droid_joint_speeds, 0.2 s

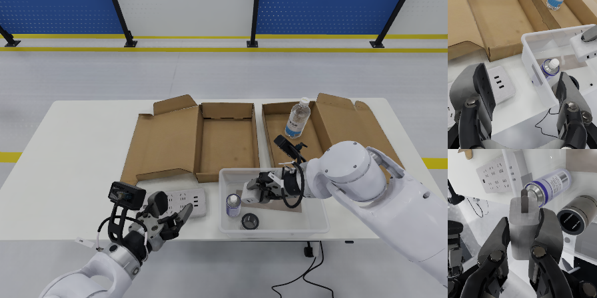R joints -38 -55 39 -92 19 45 46, 466 -43 163, 22 65 -73, -20 -70 -69, 30. L joints 102 -69 -84 -127 57 -3 -31, 413 143 205, 83 -46 -31, -38 -88 30, 70. Camera 222 28 701, 57 2 -82, 1 -100 -1

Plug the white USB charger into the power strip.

[-0.91, -0.33, 0.81, -0.48, 0.51, 0.48, -1.03, 1.00, -0.08, -0.09, 0.19, -0.09, -0.20, 0.06, -0.29, 0.42]
